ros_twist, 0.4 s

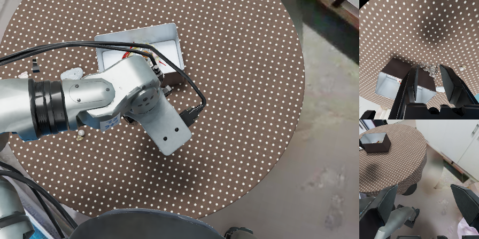R 156 -277 192, 75 35 -56, 36 -93 -10, 82. L 266 90 92, 4 1 -100, -73 68 -2, 32. Camera 103 7 718, 25 4 -97, 16 -99 0

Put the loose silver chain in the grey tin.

right_twist: {linear: {x: 0.000, y: 0.000, z: 0.000}, angular: {x: 0.00, y: 0.00, z: 0.00}}
right_gripper: {position: 0.082}
left_twist: {linear: {x: 0.226, y: 0.106, z: 0.027}, angular: {x: -0.01, y: -0.21, z: 0.01}}
left_gripper: {position: 0.000}
